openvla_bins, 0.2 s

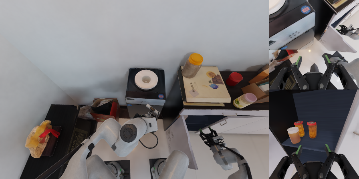R 682 375 1161, -20 -76 62, 98 -19 7, 85. L 87 207 777, 32 11 94, 79 51 -34, 86. Camera 1305, -4 -51 -86

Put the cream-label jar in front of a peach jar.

136 138 99 124 130 129 254 128 128 128 128 128 128 255
